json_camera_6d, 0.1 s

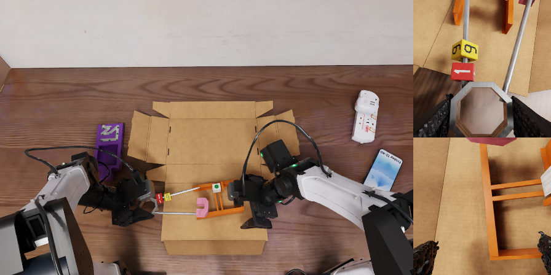R 95 194 773, -59 51 63, -10 -82 57, 92. L -158 186 764, 67 33 66, 24 75 -62, 52. Camera 818, -1 -50 -87
{"right": {"position": [0.095, 0.194, 0.773], "rotation": [-0.803, -0.271, -0.531, -0.102, -0.815, 0.570], "gripper": 0.092}, "left": {"position": [-0.158, 0.186, 0.764], "rotation": [0.698, -0.579, -0.421, 0.245, 0.746, -0.619], "gripper": 0.052}}

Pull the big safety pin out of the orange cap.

{"right": {"position": [0.125, 0.155, 0.734], "rotation": [-0.790, -0.330, -0.517, 0.021, -0.857, 0.516], "gripper": 0.093}, "left": {"position": [-0.214, 0.184, 0.757], "rotation": [0.667, -0.644, -0.374, 0.429, 0.742, -0.515], "gripper": 0.011}}
